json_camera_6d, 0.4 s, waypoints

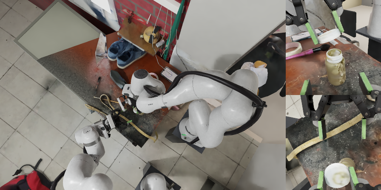R -39 90 1231, -9 56 82, -53 -72 44, 39. L -92 132 1279, 88 -37 31, 44 87 -21, 74. Camera 1373, 1 -23 -97
{"right": {"position": [-0.039, 0.090, 1.231], "rotation": [-0.843, 0.400, -0.360, -0.532, -0.725, 0.439], "gripper": 0.039}, "left": {"position": [-0.092, 0.132, 1.279], "rotation": [0.194, -0.320, -0.927, 0.443, 0.872, -0.208], "gripper": 0.074}}

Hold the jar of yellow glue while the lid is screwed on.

{"right": {"position": [-0.021, 0.088, 1.243], "rotation": [-0.754, 0.600, -0.267, -0.657, -0.704, 0.269], "gripper": 0.000}, "left": {"position": [-0.074, 0.131, 1.304], "rotation": [0.216, -0.329, -0.919, 0.427, 0.878, -0.214], "gripper": 0.074}}
